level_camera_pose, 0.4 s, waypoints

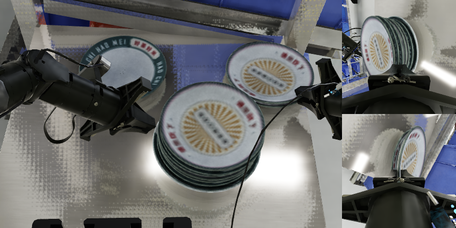R 298 711 552, -48 63 61, -35 -78 52, 6. L -19 647 433, 73 67 9, -66 74 -13, 0. Camera 762, 3 82 57, 100 -4 0
R575678388452563561465422552006 L495662358573567509434574487000

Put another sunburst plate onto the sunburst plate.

R574679388451561562463421549000 L495660359575566511436575487000
